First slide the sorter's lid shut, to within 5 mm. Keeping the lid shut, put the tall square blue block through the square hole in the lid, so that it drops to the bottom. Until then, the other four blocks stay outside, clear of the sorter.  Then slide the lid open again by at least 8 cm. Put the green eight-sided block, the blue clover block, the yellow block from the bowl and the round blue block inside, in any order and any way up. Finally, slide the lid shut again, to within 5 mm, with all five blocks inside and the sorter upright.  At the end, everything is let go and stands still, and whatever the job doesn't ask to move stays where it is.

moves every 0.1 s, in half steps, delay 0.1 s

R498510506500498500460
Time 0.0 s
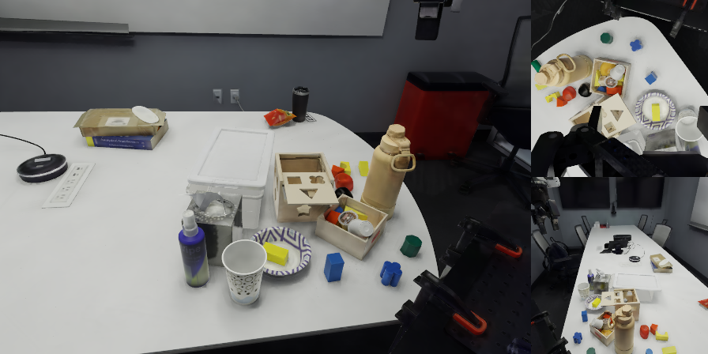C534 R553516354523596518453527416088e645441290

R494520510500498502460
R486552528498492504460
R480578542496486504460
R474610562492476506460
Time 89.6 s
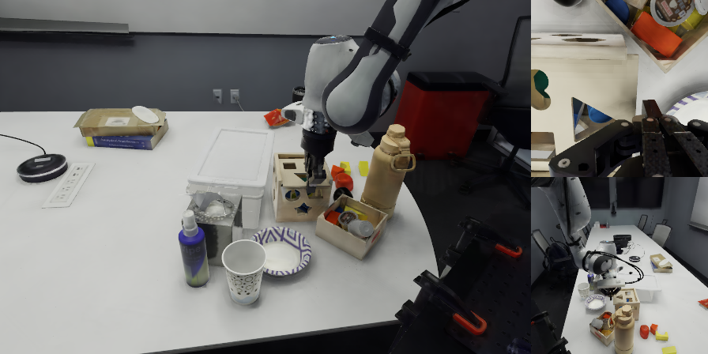C534 R535617410501600502509502400000e589463364

R486510512
R486508512
R490508510
R494506506
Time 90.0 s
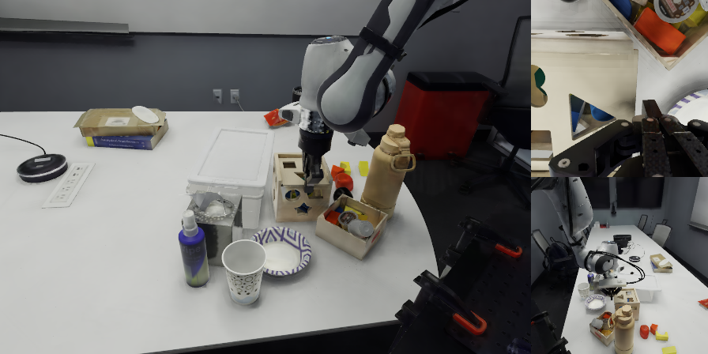C534 R534618412502600500509500400000e588464366

hold
hold
R502496498
R502494498
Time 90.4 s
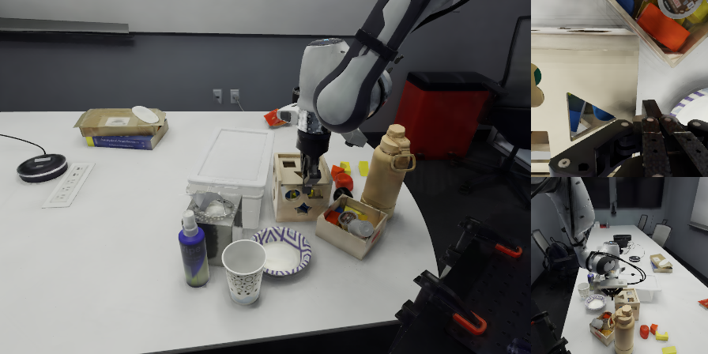C534 R533619412501600499508499400000e588465366

R502494498
R502494498
R502494498
R502494498
R502494498
R502494498
R502488490
R502482480
R504452466
R506428452
R510398454500502500540
R514374462500502498540
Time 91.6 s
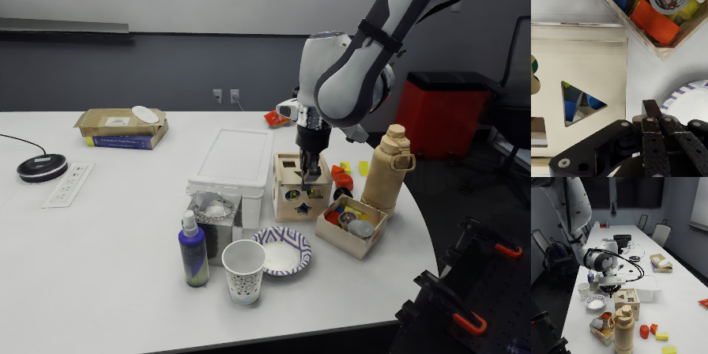C534 R531614409500600500509499400002e590462363

R518372472502502498540
R520378478502500498540
R520410480500500498540
R520438482500500498540
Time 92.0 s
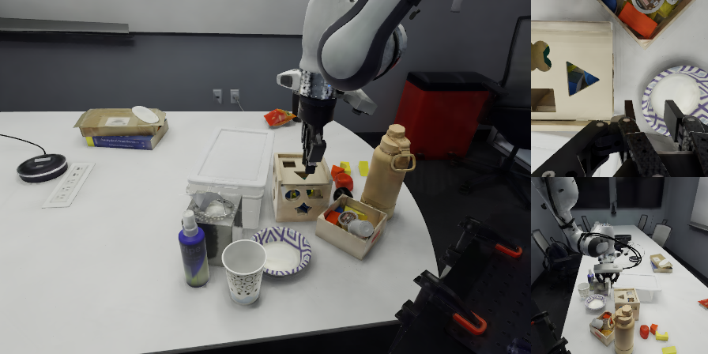C534 R531596406500600500508500400038e596451354

R518468486500500500540
R514490490498500500535
R512500492498500500525
R508502496498500500515
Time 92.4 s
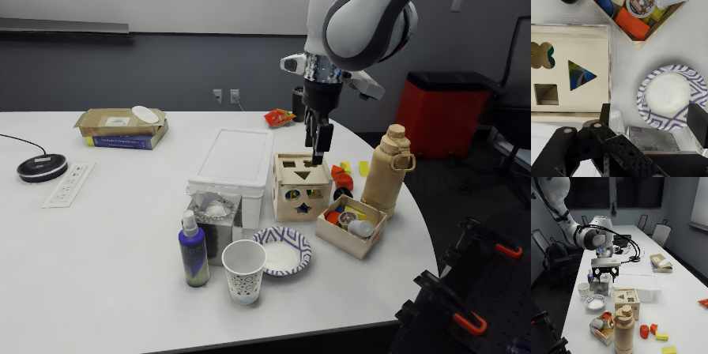C534 R532590405501600500508500400078e599447349

R506502496500502500506
R504502498
R504500498
hold
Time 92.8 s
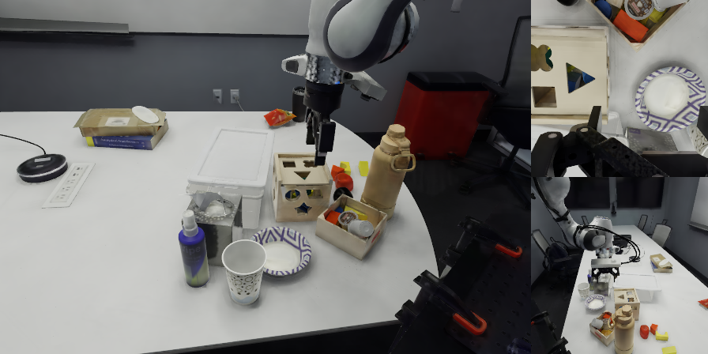C534 R533590404501600500508500400088e599447349

hold
hold
hold
hold
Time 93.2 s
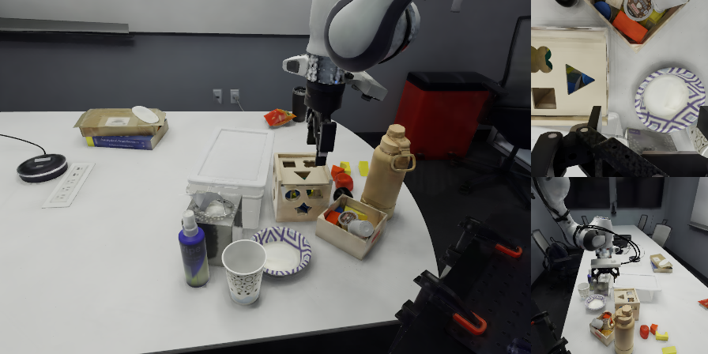C534 R534590404501600500508500400088e599447349

hold
hold
hold
hold
hold
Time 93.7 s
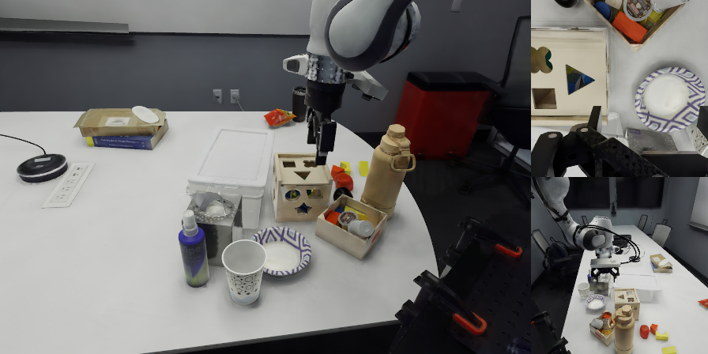C534 R534590404501600500508500400088e599447349

hold
hold
hold
hold
